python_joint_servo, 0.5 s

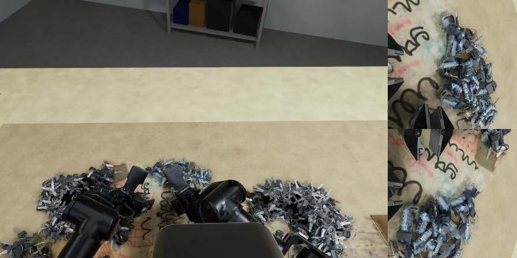R joints -30 -6 47 -85 -42 59 -23, 491 79 32, 53 37 -77, 57 -82 0, 17. L joints -12 28 -22 -104 17 61 -18, 492 172 22, 53 -37 -77, -58 -82 0, 31. Camera -10 26 967, 66 -2 -75, -2 -100 1
right.servo_j([-0.528, -0.104, 0.822, -1.487, -0.737, 1.024, -0.399])
right.gripper.move(0.017)
left.servo_j([-0.202, 0.491, -0.387, -1.810, 0.290, 1.056, -0.311])
left.gripper.move(0.031)

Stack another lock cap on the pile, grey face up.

right.servo_j([-0.571, -0.123, 0.885, -1.444, -0.811, 0.966, -0.427])
right.gripper.move(0.011)
left.servo_j([-0.199, 0.488, -0.392, -1.794, 0.287, 1.043, -0.313])
left.gripper.move(0.011)
